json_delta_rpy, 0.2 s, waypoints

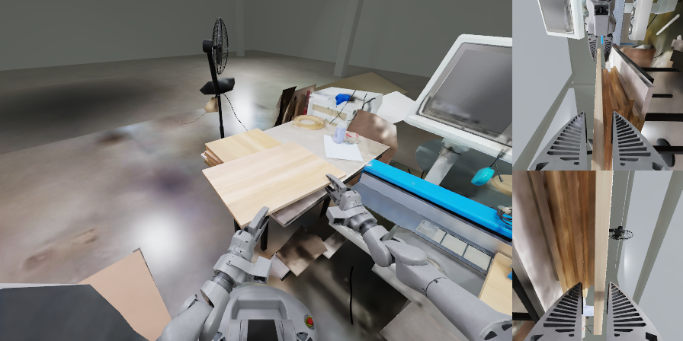R 441 -280 125, 97 24 -1, 1 2 100, 43. L 250 -9 130, 89 -45 0, 0 0 -100, 45. Base. Camera -224 26 665, 81 -1 -59, 0 -100 1

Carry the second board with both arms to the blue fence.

{"right": {"position": {"x": 14.2, "y": -8.2, "z": 0.4}, "rotation": {"roll": 0.0, "pitch": 0.1, "yaw": 0.0}, "grip": 0.38}, "left": {"position": {"x": 16.6, "y": -20.3, "z": 0.1}, "grip": 0.38}}
